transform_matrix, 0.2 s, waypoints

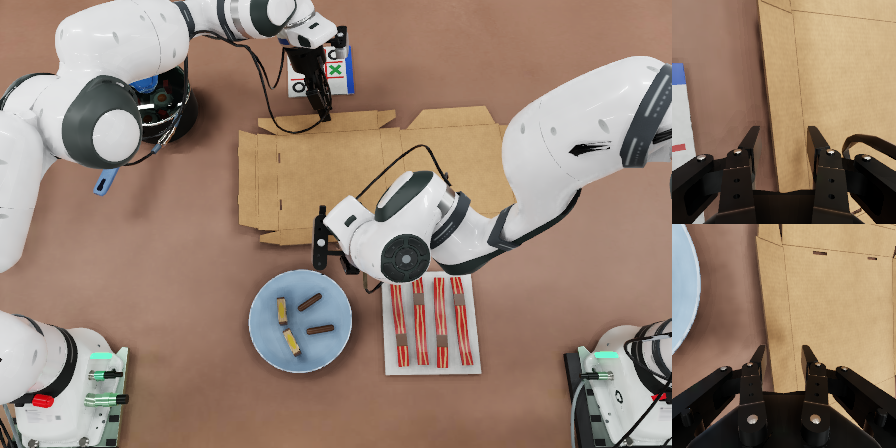R 254 15 45, 42 24 -87, 90 -5 43, 40. L 552 51 34, -41 -26 -87, -91 5 42, 40. Camera -108 16 1032, 36 1 -93, 0 -100 -1
right matrix: -0.062 0.903 0.425 0.254 0.969 -0.048 0.243 0.015 0.240 0.427 -0.872 0.045; gripper: 0.040
left matrix: 0.068 -0.908 -0.413 0.552 -0.964 0.046 -0.260 0.051 0.255 0.416 -0.873 0.034; gripper: 0.040

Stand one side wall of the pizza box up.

right matrix: -0.064 0.909 0.412 0.257 0.969 -0.042 0.245 0.021 0.240 0.415 -0.878 0.028
left matrix: 0.066 -0.911 -0.407 0.546 -0.965 0.046 -0.259 0.050 0.255 0.409 -0.876 0.027
